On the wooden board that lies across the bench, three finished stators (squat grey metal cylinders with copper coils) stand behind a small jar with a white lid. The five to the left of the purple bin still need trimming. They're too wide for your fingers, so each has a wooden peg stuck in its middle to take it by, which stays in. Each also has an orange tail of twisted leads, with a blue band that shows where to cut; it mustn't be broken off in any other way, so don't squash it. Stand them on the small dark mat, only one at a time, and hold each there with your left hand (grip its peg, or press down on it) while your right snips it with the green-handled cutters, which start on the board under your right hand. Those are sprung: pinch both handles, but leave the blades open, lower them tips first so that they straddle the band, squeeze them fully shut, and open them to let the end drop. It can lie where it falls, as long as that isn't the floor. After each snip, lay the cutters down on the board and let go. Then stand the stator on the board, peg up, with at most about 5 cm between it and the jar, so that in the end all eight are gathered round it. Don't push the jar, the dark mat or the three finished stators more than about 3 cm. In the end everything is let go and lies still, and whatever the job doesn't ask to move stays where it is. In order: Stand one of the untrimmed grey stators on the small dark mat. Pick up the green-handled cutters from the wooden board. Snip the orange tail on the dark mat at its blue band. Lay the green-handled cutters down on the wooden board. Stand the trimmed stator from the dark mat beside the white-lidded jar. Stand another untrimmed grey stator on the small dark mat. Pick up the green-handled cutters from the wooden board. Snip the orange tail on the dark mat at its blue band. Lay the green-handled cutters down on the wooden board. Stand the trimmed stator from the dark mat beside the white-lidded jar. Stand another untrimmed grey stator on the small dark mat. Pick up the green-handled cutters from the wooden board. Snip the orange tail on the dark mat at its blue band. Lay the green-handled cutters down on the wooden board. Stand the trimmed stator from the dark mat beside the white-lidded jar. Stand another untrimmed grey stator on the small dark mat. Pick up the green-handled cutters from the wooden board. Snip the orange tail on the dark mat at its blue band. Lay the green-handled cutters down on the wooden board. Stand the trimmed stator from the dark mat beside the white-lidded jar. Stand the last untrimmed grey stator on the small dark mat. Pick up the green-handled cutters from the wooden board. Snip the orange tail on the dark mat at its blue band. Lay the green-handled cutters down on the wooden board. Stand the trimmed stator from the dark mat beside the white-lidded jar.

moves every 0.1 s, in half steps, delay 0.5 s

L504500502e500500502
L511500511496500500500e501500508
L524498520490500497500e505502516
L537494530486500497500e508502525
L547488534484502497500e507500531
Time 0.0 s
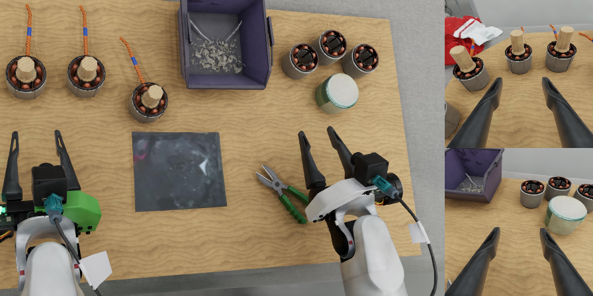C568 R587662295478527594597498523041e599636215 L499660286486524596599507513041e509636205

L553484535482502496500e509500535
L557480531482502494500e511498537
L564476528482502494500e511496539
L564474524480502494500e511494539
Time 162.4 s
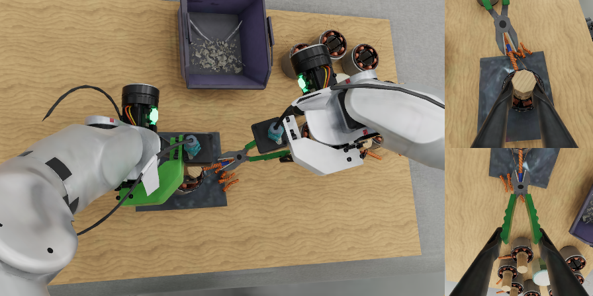C568 R566651286483598494468500595036e610594266 L546662278580561500499500400019e495607252

R500508500 L496506498
R502508500 L496506498
R502506500e492488503 L496506498
R500504500e492488503 L496506498
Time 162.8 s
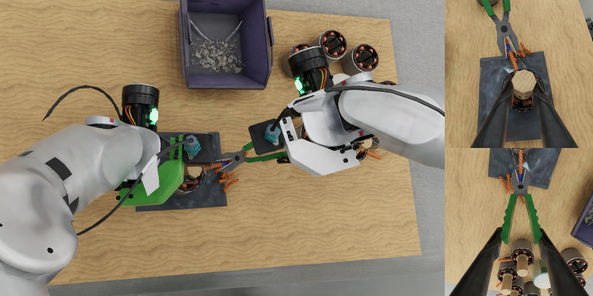C568 R566652286483598494468500595036e609593266 L546662278580561500499500400019e495607252

L498506498
L498506498
L496506498
L496506498
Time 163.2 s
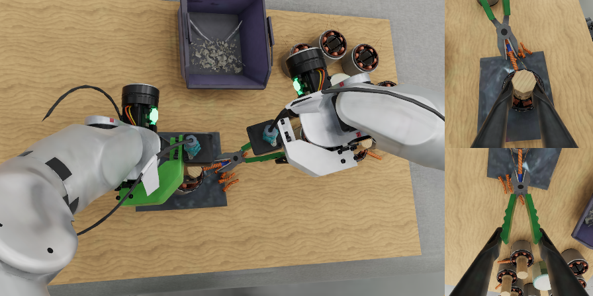C568 R566653286483598494468500595036e609594267 L546662278580561500499500400019e495607252

L496506498
L496506498
L496506498
L496506498
L496506498
L496506498
L496506498
L496506498
R500500500500498500490 L496506498
L496506498
R500500500500500500467 L496506498
R500500500500500500470 L496506498
R500500500500500500483 L496506498
R500500500500500500487 L496506498
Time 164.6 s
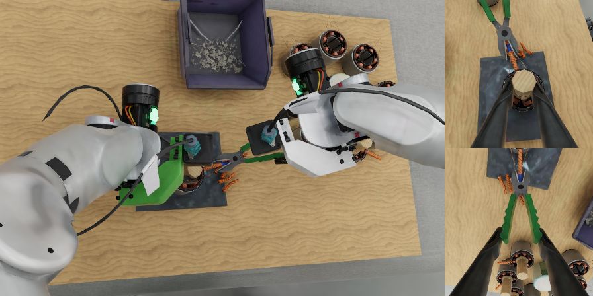C568 R566654286484598494468500595034e608592267 L546662278580561500499500400019e495607252

R500500500500500500487 L496506498
R500500500500500500487 L496506498
L496506498
L496506498
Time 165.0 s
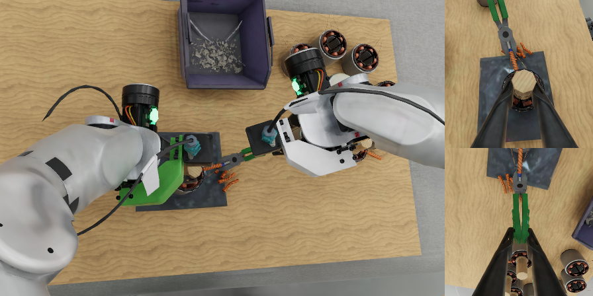C568 R566654286483598494468500595014e608592267 L546662278580561500499500400019e495607252

L496506498
L496506498
L496506498
L496506498
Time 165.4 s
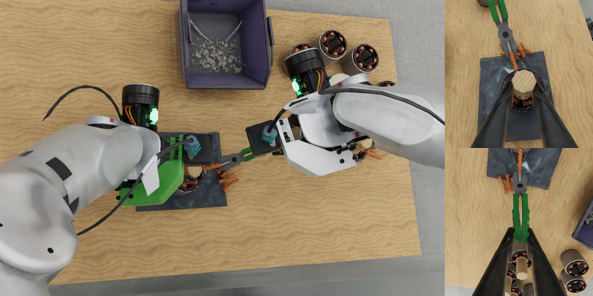C568 R566654286483598494468500595014e608592267 L546662278580561500499500400018e495607252

L496506498
L496506498
L496506498
L496506498
L496506498
L496506498
L496506498
R502498500500500500517 L496506498
R504496500500500500517 L496506498
R504494500500500500512 L496506498
R504494502 L496506498
R514496501497508506500 L496506498
R524498498497516512500e527486492 L496506498
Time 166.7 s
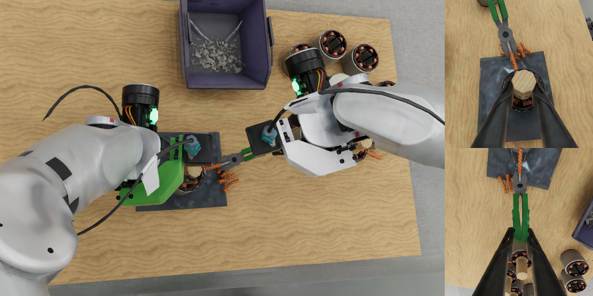C568 R566654286483598494468500595016e608592267 L546662278580561500499500400018e495607252

R527504494497520516500e533490491 L496506498e505492507
R526504496497520516500 L496506498e507492507
R525510492497520516500 L498506498
R525510492497522516500 L496506498
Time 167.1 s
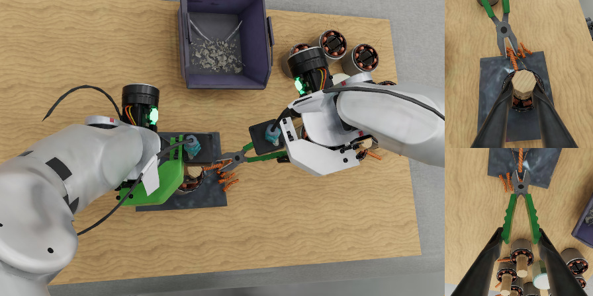C568 R567653286482598494469500595034e609591267 L546662278580561500499500400018e495607252

R523512490499522516500 L496506498
R521512488498522518500 L496506498
R521512486498522518500 L496506498
R521514488501522516500 L496506498
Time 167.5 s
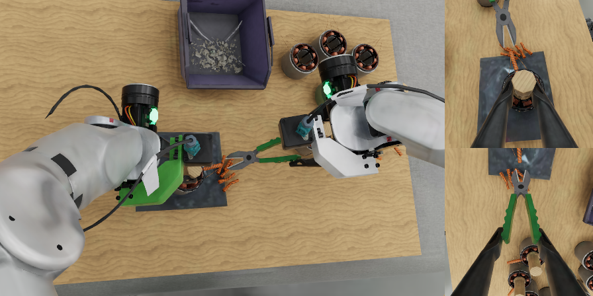C568 R572653285470595495483500598034e616591264 L546662278580560500499500400018e496606252

R519514486500522518500 L496506498
R517514486500522518500 L496506498
R515516485503522516500 L496506498
R516516483502524518500 L496506498e507494507
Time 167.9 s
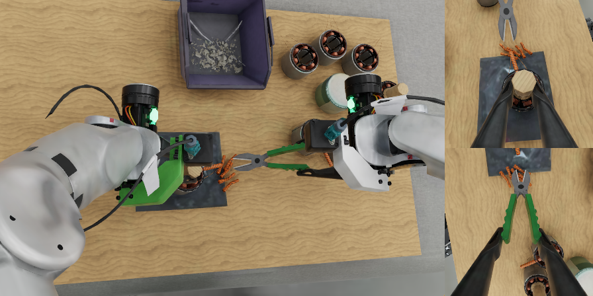C568 R577656283456590501501500600034e624593260 L546662278580560500499500400018e496606253

R516516481502524518500 L496506498e507492507
R514518481505522516500 L496506498
R512520481507522517500 L496506498
R510520481507524517500 L496506498
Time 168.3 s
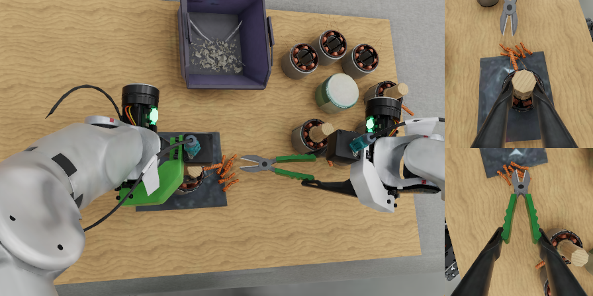C568 R580658281447584508515500599034e629595255 L546662278580560500499500400019e496606253

R510520481505522516500 L496506498500500504523
R508520481505522516500 L496506498500500504523
R508522483509524515500 L498502498498500500515
R506522482509524515500
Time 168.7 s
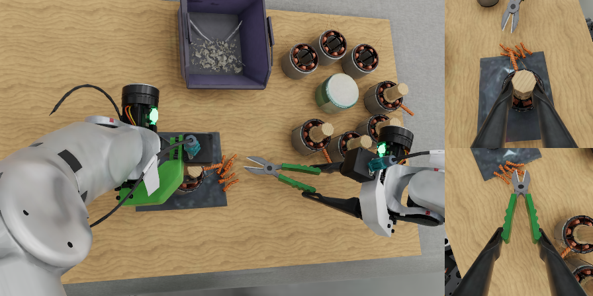C568 R582662277437574524534499594034e633599250 L546662278580560500499500400019e497605253

R506522482509522515500 L494492499
R505522484509522515500 L488482499
R503522484509520513500 L484478503
R501522486509520511500 L482478502
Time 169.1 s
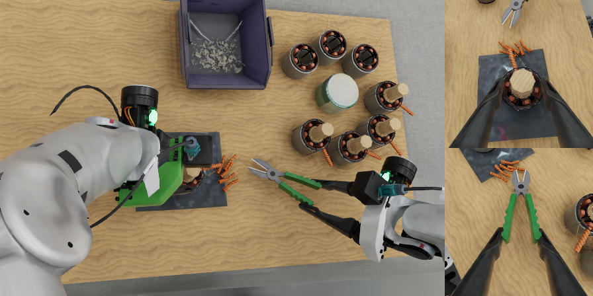C568 R584666274434564539550499586034e634603247 L546663278579561499499500400040e497604253

R503520490507516511500 L482480502
R503518490507514509500 L482480502
R505514494504508504500 L480480500
R506510497 L480480500502498502500
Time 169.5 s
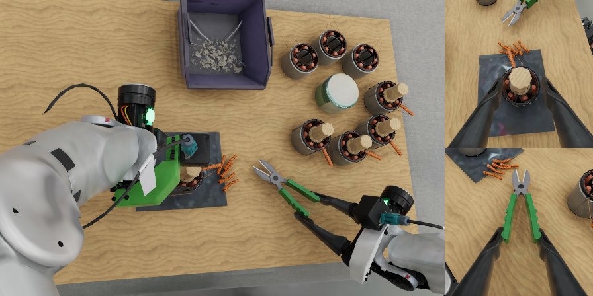C568 R585670271435553554564500577034e633609243 L544660277579561499499499400040e495602253

R504504500500500500507 L480482500502492502500
R500500500500500500507 L480482502500488500500
L486488501500492500500
L488490501500492500500
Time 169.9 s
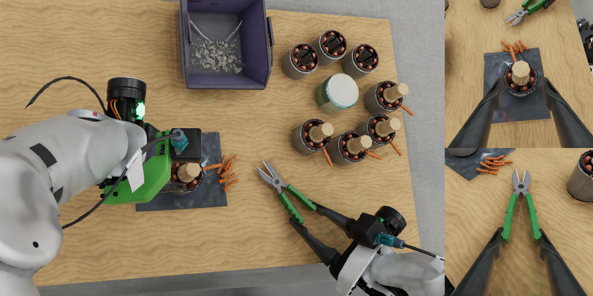C568 R586674269438547563571500570034e631614241 L540656277579561499499499400040e491598253

L486488501500488500500
L486488503500490500500
R500490502 L484486503500488500500
R500478502 L480484500500484500500
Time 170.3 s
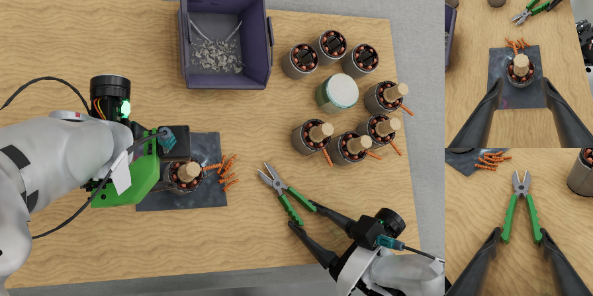C568 R586674269438547563571500570040e631615241 L537653277579561504505500400040e487595251

R500472502 L478482500500484500500
R500472502 L478482502500484502500
R500474502 L478482502500486502500
R500474502 L478482500500490500500e476494478
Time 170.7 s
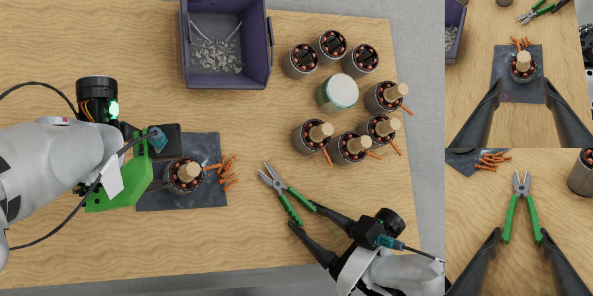C568 R586674269438547563571500570040e631614241 L534650277578561510513500401040e483593249

R500484502 L488490501e483500484
R500496502
hold
hold
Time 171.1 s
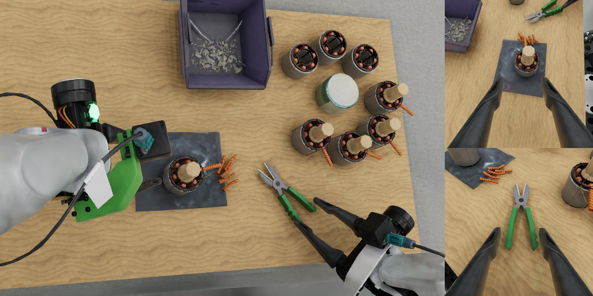C568 R586668269438547563571500570040e633610241 L530647277576562519525500403040e479591246

R490500503e496502504
R465498513496494500500e486506517
R432494524492486499500e473510532
R403486531492480497500e460510545
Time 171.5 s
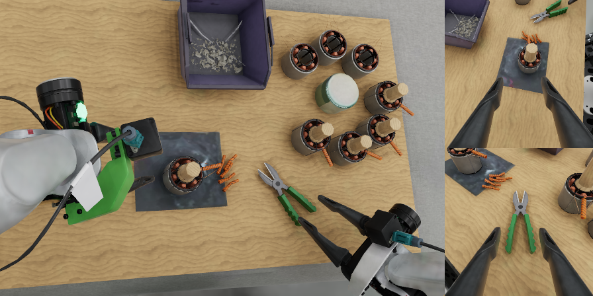C568 R586666270438547563571500570040e634609242 L528646277576562521527500404040e477590244

R387474530492476495500e449506554
R386466522493472493500e443498555
R392460512495470491500e441492551
R407460504497472488500e446488543
R430466498501478490500e455486534
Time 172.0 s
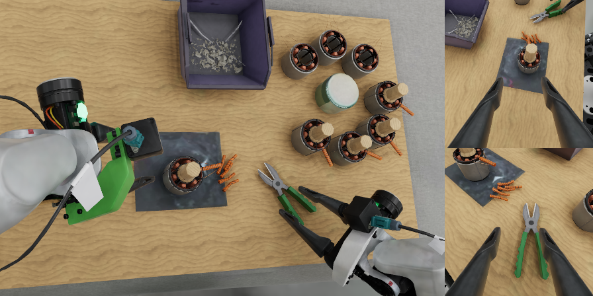C568 R573665274434552555565502576040e629610247 L528646277576562521527500404040e477590244

R458478496501486494500e472490520
R484492499500494498500e489496507
R494498499
hold
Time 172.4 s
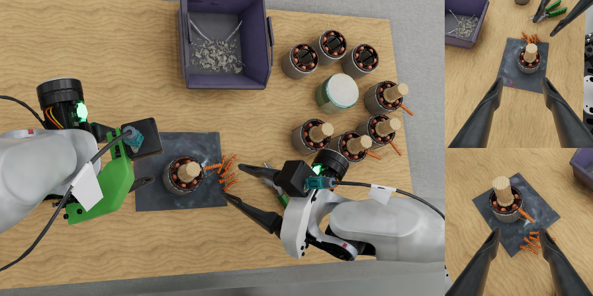C568 R554659277430559540550502586040e620610256 L528646277576562521527500404040e477590244

hold
hold
hold
R495508506
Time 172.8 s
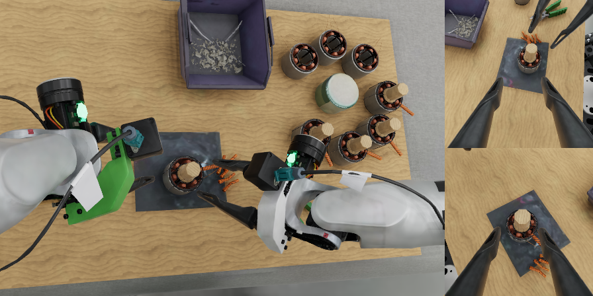C568 R546656276429561534543500590040e614608260 L528646277576562521527500404040e477590244

R489518509
R485522509
R485520509
R491512505
R492512503
R488516505
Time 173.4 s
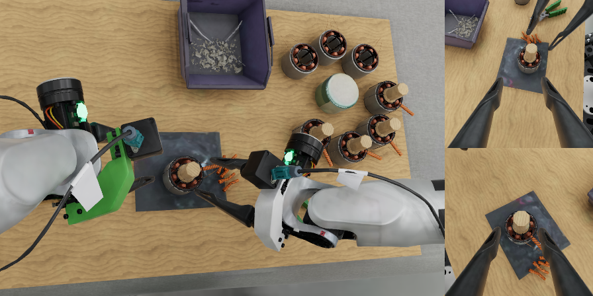C568 R545657277429561534543500590040e613609260 L528646277576562521527500404040e477590244

R492510501
R494506501
R494506501
R496504500500500500492
